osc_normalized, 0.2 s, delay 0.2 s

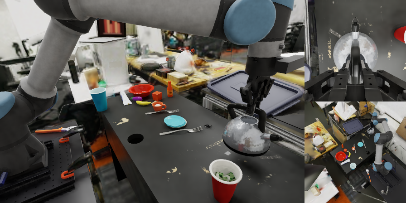R 679 -383 200, -1 1 -100, -100 -3 1, 17. Camera 206 -642 462, 42 80 -43, 87 -49 -9

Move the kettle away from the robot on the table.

[-0.003, -0.002, 0.000, 0.000, 0.000, 0.000, 0.99]
